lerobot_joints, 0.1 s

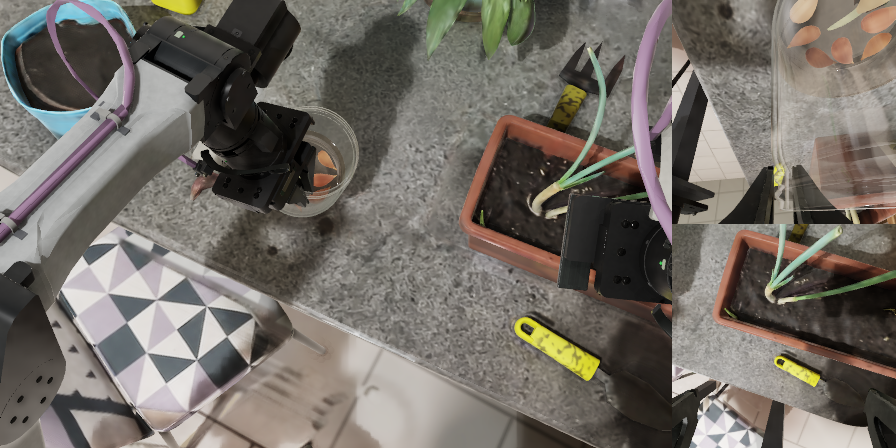R joints -13 75 90 -79 -6 -11, 277 -272 301, 44 1 -90, 0 -100 -1, 90. L joints -23 115 98 -67 23 -94, 349 8 144, -6 -40 -92, 94 -33 8, 9. Camera 78 -56 854, 32 3 -95, 10 -99 0
{"right_j1.pos": -12.7, "right_j2.pos": 75.4, "right_j3.pos": 89.6, "right_j4.pos": -78.9, "right_j5.pos": -6.2, "right_j6.pos": -10.8, "right_grip.pos": 100, "left_j1.pos": -23.3, "left_j2.pos": 115.1, "left_j3.pos": 98.3, "left_j4.pos": -66.8, "left_j5.pos": 22.8, "left_j6.pos": -94.4, "left_grip.pos": 10}

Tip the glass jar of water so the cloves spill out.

{"right_j1.pos": -12.7, "right_j2.pos": 75.4, "right_j3.pos": 89.6, "right_j4.pos": -78.9, "right_j5.pos": -6.2, "right_j6.pos": -10.8, "right_grip.pos": 100, "left_j1.pos": -29.5, "left_j2.pos": 111.9, "left_j3.pos": 94.0, "left_j4.pos": -62.0, "left_j5.pos": 6.1, "left_j6.pos": -94.2, "left_grip.pos": 0}
